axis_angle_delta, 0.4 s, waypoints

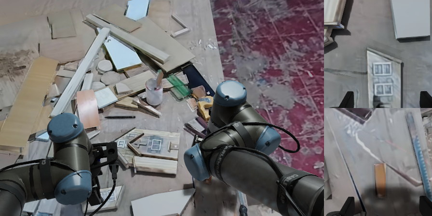R 431 -163 84, 0 0 -100, -24 -97 0, 87. L 346 182 81, 1 -14 -99, -99 -15 1, 87. Camera -113 3 990, 64 -1 -77, -1 -100 0

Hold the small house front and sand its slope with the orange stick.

right position: 0.0 -2.8 5.2; rotation: 0.49 -0.87 0.09 0.2; gripper: 8.8
left position: 0.0 2.8 5.0; rotation: 0.15 -0.05 -0.99 0.2
